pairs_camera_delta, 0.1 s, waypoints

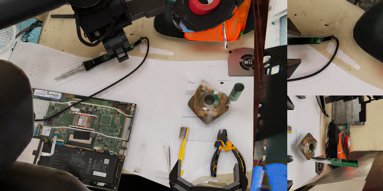R 131 128 760, 10 -80 59, 99 5 -9, 107. L -61 -115 923, 11 25 96, 40 87 -27, 39. Camera 879, -8 -35 -93

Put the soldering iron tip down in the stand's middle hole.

R: position x=+1 y=+0 z=+1 | L: position x=-6 y=-5 z=+6 rotation rx=+0.6 ry=-1.1 rz=+0.2 grip=+1
